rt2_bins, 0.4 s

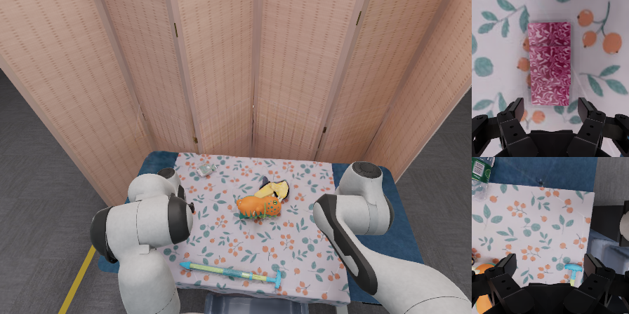R 331 -254 301, -2 0 -100, -100 3 2, 85. L 515 354 43, 0 0 -100, -4 100 0, 69. Camera -67 51 1134, 66 4 -75, 3 -100 -2

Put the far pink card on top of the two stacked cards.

0 128 128 128 128 128 128 0 128 128 117 128 128 128 48
